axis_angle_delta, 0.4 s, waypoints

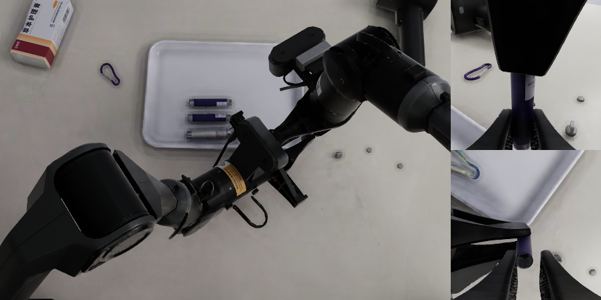R 299 -127 114, 10 7 -99, 55 -83 0, 15. L 292 -116 58, 56 -79 -23, -82 -58 0, 12. Camera -6 11 856, 33 -1 -94, 1 -100 1

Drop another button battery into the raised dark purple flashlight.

right position: -0.8 -8.4 -5.0
left position: 0.0 0.0 0.0; rotation: 0.72 0.10 -0.68 0.1; gripper: 0.7
